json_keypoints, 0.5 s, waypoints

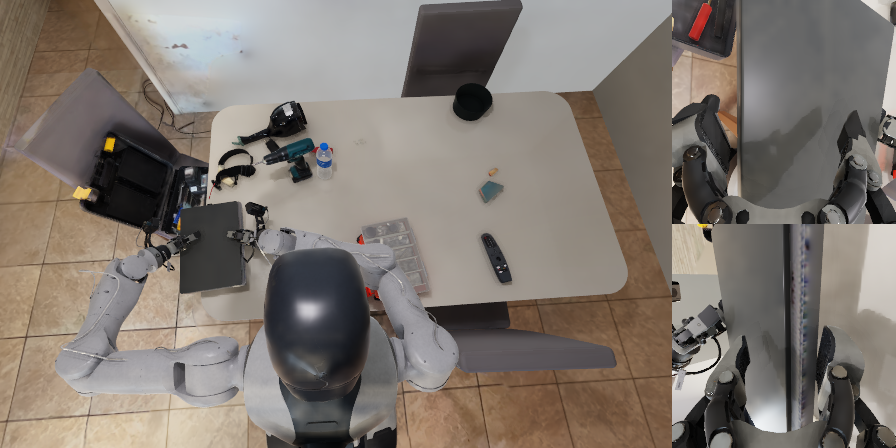R 423 313 84, 33 77 -54, 5 -59 -81, 62. L 422 480 80, 60 -43 -67, 13 -78 62, 95. Camera 55 -39 1241, 32 -1 -95, -5 -100 -1
{"right": {"points": [383.7, 220.7, 149.0, 421.4, 337.3, 116.8, 425.4, 289.3, 50.8]}, "left": {"points": [349.8, 531.9, 160.4, 429.5, 435.4, 115.3, 415.0, 524.8, 44.6]}}

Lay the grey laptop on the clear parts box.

{"right": {"points": [374.7, 150.5, 217.8, 410.5, 268.1, 188.2, 415.3, 222.8, 122.3]}, "left": {"points": [343.2, 451.7, 231.1, 423.8, 355.0, 189.5, 411.5, 441.3, 117.9]}}
